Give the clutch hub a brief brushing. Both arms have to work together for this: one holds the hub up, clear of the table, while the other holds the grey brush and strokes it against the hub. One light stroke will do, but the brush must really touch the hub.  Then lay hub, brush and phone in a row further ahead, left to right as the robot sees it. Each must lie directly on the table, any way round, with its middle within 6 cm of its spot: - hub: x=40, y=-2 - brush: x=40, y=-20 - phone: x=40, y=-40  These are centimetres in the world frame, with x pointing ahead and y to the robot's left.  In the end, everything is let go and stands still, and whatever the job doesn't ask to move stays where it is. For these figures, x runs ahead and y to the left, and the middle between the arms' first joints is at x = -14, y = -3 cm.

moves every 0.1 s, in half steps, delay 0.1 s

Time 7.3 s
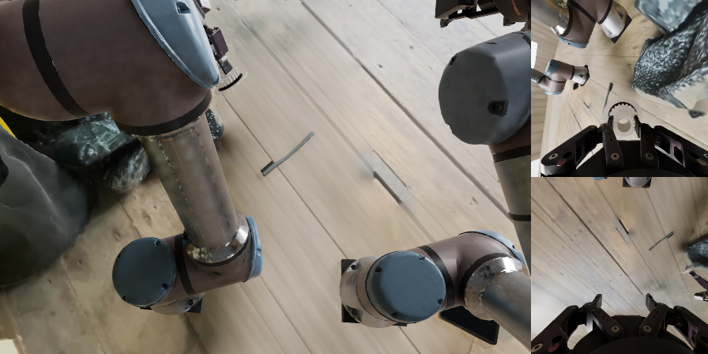C570 R576608350503588547400502503087 L472679381549572452436568537043

hold
hold
hold
R496506505
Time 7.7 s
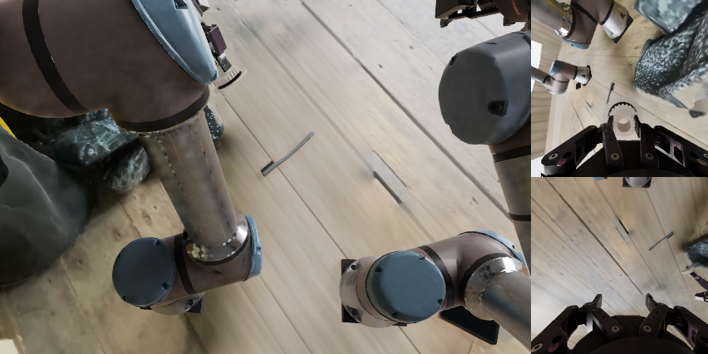C570 R576608350503588547400502503087 L471678382551571451437569536043

R483522515496504505500
R462548530493510508500
R438582548488516515500
R410618563484522519500
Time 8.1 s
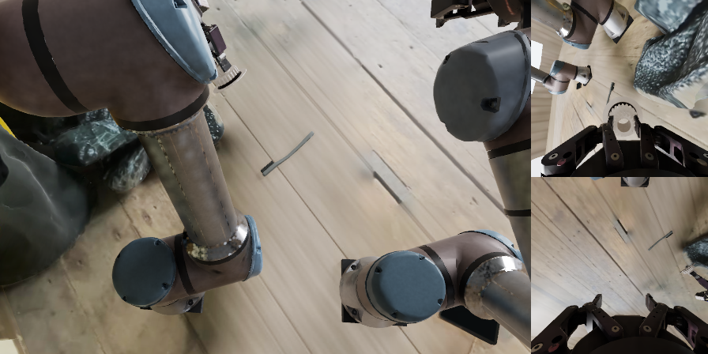C570 R574610352503589546400501505087 L471679382551571451438570536043

R387652569478528523500
R365684569473536526500
R350710559469542524500
R381668541476534518500
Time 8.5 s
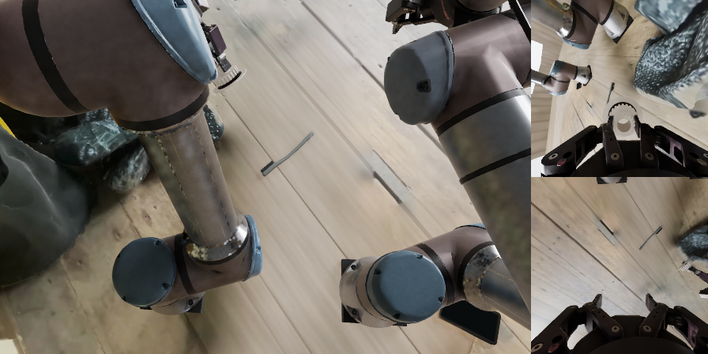C570 R562627360499592538402492516087 L471679382551571451438570536043

R376684526474536518500
R372696509470540516500
R363722493466546515500
R391678487472536510500
